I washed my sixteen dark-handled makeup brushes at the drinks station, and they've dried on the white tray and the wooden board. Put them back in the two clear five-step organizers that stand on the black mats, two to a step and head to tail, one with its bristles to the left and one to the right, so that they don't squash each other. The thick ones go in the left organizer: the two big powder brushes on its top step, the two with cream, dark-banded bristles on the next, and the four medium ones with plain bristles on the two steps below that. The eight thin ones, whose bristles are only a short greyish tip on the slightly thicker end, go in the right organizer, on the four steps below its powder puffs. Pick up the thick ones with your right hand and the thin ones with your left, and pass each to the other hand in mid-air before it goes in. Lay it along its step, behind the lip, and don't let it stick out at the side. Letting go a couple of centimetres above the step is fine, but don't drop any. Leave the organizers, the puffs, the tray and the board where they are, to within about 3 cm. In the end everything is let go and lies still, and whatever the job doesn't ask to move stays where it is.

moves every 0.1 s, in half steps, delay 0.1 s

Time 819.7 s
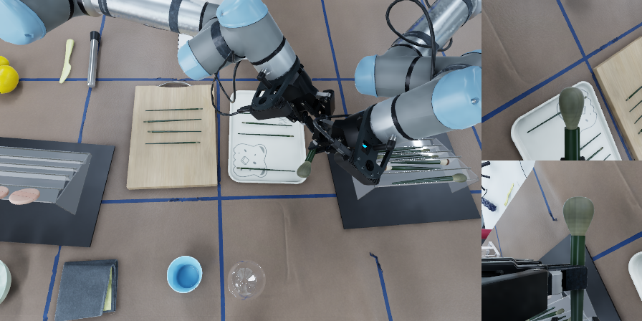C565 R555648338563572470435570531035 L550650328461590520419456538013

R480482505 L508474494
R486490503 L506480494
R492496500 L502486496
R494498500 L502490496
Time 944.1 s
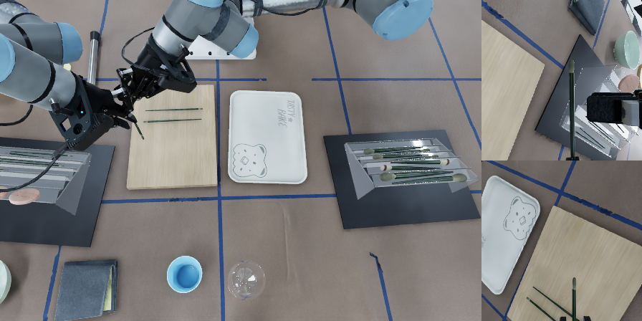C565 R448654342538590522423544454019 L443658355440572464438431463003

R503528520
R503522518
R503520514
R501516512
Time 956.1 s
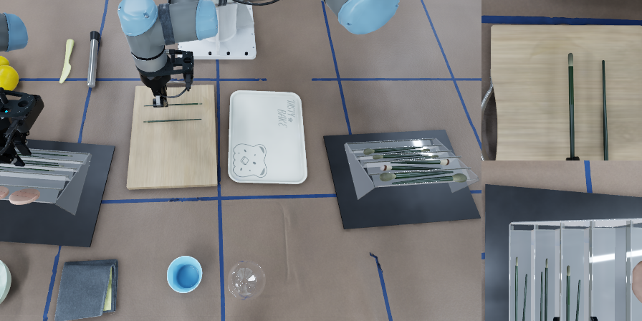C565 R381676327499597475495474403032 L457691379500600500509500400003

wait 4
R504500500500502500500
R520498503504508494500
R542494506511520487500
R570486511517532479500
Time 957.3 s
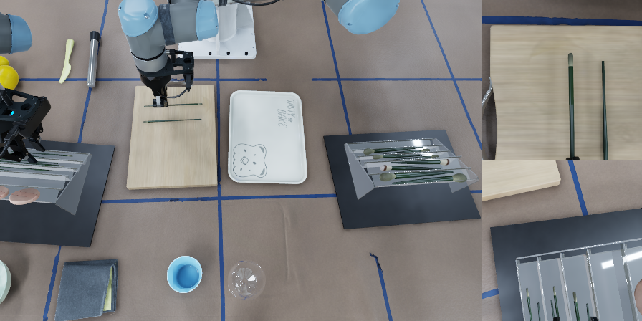C565 R392673329507598484475486404032 L457691379500600500509500400003

R661428534552578463500
R664414536558578465500
R662404538560578469500
R654398538559572473500
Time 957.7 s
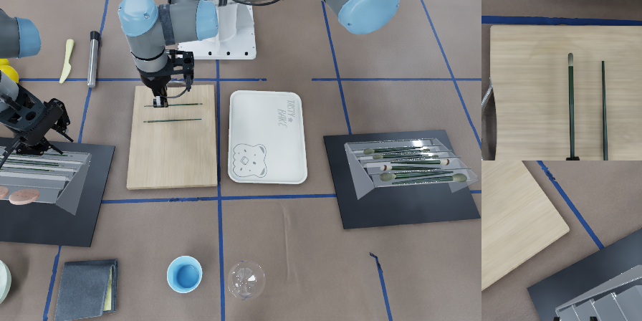C565 R411665333520598500446511417032 L457691379500600500509500400003

R642398535557566477500
R625404530553558483500
R601416525545548486500
R575436518532534492500
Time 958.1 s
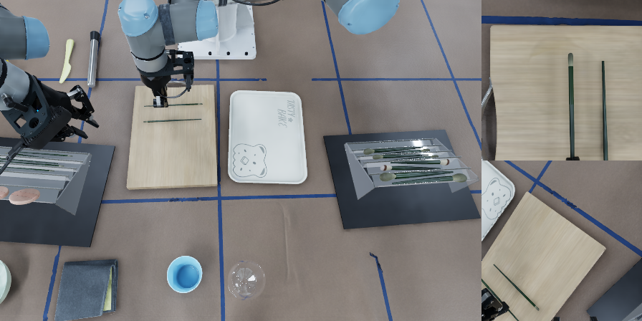C565 R428654337533593516428535440032 L457691379500600500509500400003

R547458512522522495500
R528476505512512497500
R514488503506506498500
R508494500
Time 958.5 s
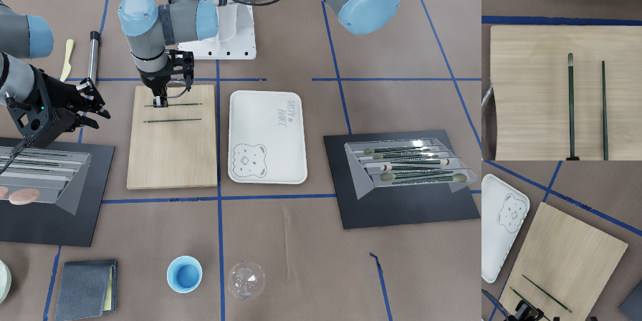C565 R435647339537590522423543453032 L457691379500600500509500400003

R504498500
hold
hold
L496498496498502502497
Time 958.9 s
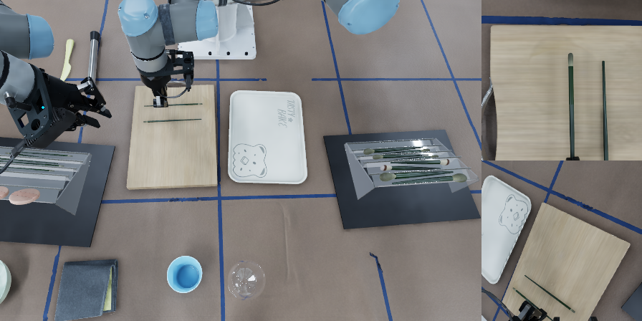C565 R436647339538590522423544454032 L457691379500600500509500400003

L487492487496510506497
L473482475489524513497
L456466458483540521498
L441450443477556529497
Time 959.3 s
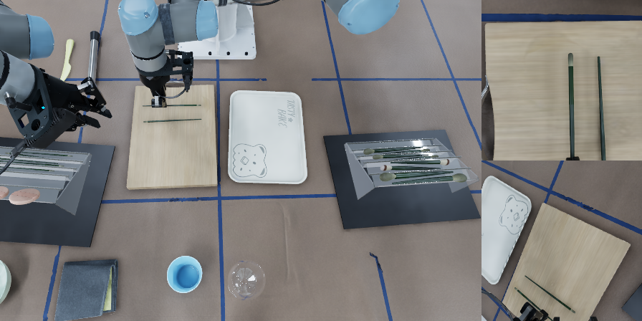C565 R436647339538590522423544454032 L456691378498600499505499400003

L430434426468568534497
L420416418460580538497
L416400412450586540497
L414384410442590539497
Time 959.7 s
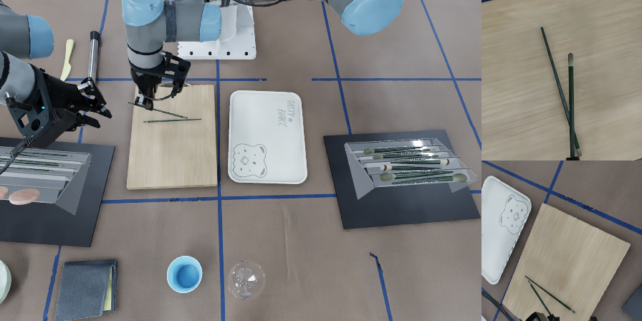C565 R436647339538590522423544454032 L447683370482598490479486403003

L418372410436590537497
L426364414432586535497
L436362421430580531497
L445366429433570527497
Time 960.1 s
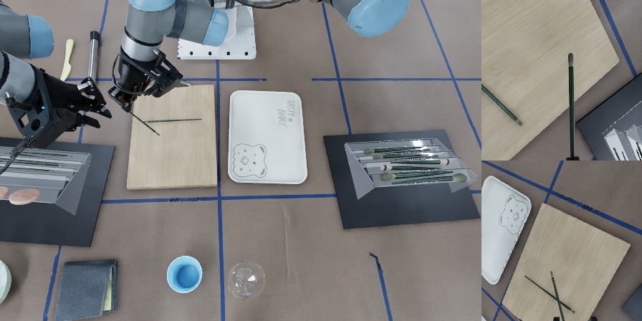C565 R436647339538590522423544454032 L437669360461589477450458424003

L457378440437560523497
L468396452445546517497
L480422465459534512497
L489448477474520509497
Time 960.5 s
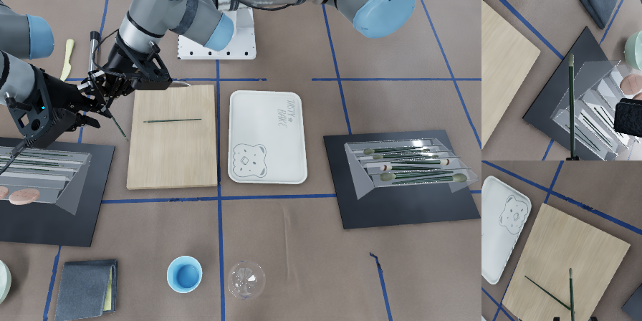C565 R436647339538590522423544454032 L431654353445577468439436453003

L497468486484512505497
L500484490492506502497
L502492494
L502496494
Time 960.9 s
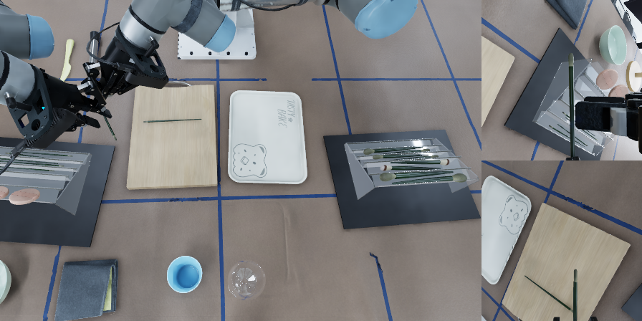C565 R436647339538590522423544454032 L430650351440572465438431463003

L502498496
L502498496
hold
hold
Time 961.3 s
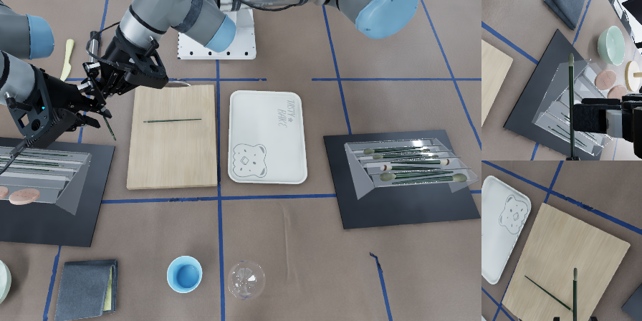C565 R436647339538590522423544454032 L430649351440572465438431463003

hold
hold
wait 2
R502506502500500500488
R504510506500500500488
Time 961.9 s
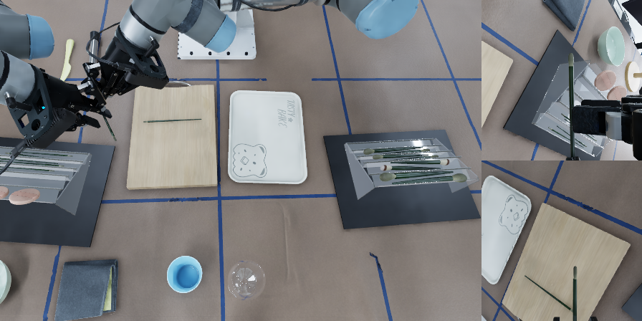C565 R436647339538590522423544454032 L430649350441572465438431463003

R504512506500500500488
R504514506
R504516508500500500495
R502514506
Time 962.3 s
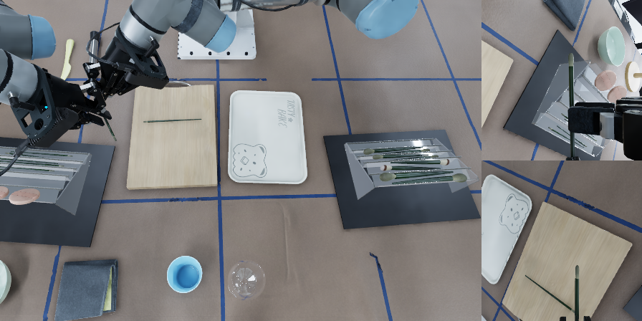C565 R436648340538590522423544454020 L430649350441572465438431463003

R502512504
R500508502500502500480
R500506500500502500480
R500504498500502500480
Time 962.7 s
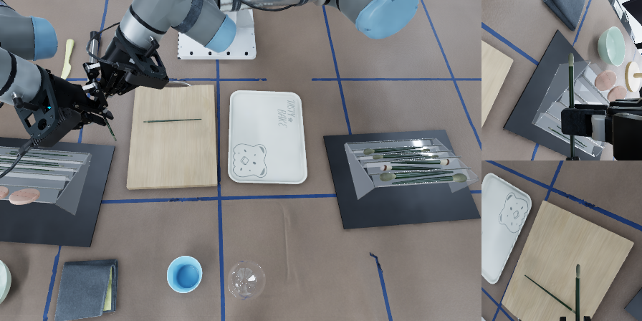C565 R437649341538590522423544454020 L430649350441572465438431463003

hold
R500502498500500500489 L498500502500500500519
R500500500 L498500502500500502519
L498500502500500502519
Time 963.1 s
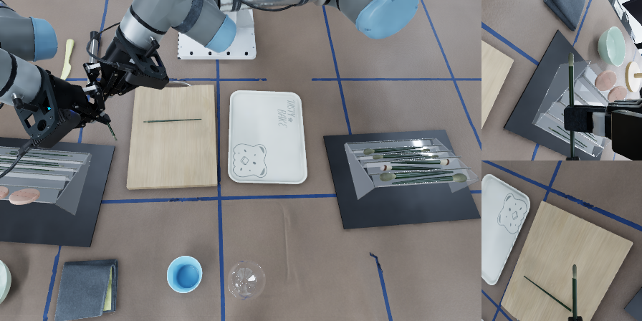C565 R436650341538590522423544455004 L430649350441572465438431463003

L498500502500500502519
R498494500 L506494504500500500513
R496488498 L514486505
R492476496 L520480509
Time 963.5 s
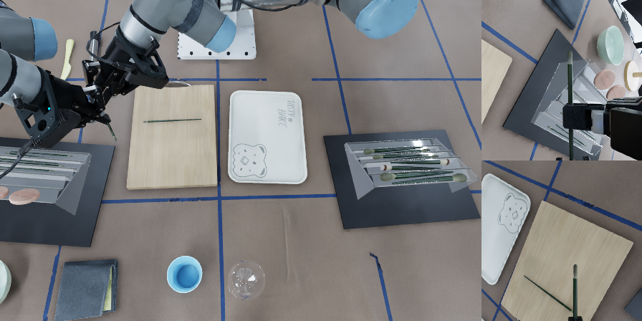C565 R436650341538590522423544454004 L430649351440572465438430463022

R488466493 L521474511
R490468494 L518480507
R492476494 L514486505
R496484496 L508492502
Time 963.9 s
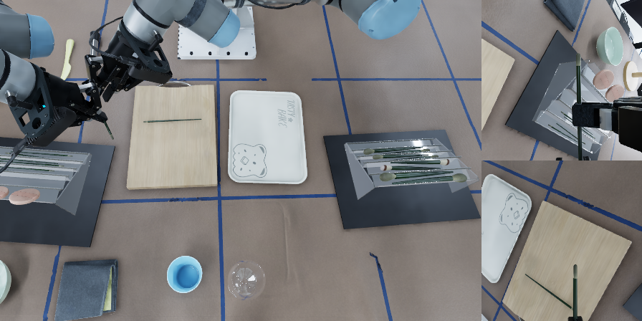C565 R435647340538590523423544454004 L432646352440572465438431463022

R498490496 L506496500
R498492498 L504498498
R500494498 L504498498
R500494498
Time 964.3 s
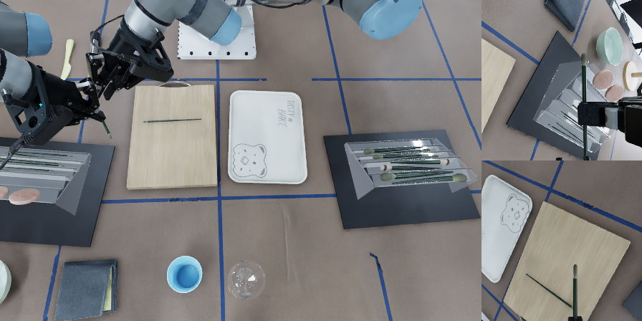C565 R435646340538590523423544454004 L432646352440572465438431463022

hold
hold
hold
hold
